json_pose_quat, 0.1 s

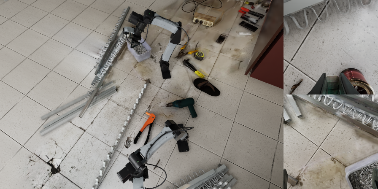R 278 -356 305, 49 1 -87, 1 -100 -1, 98. L 317 572 147, -8 30 -95, 100 0 -8, 16. Camera 325 724 1282, -6 -53 -85, -99 11 0
{"right": {"position": [0.278, -0.356, 0.305], "rotation": [0.003, -0.968, -0.003, -0.252], "gripper": 0.098}, "left": {"position": [0.317, 0.572, 0.147], "rotation": [0.134, -0.703, -0.694, -0.077], "gripper": 0.016}}

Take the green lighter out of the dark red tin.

{"left": {"position": [0.321, 0.574, 0.136], "rotation": [0.089, -0.793, -0.600, -0.066], "gripper": 0.010}}
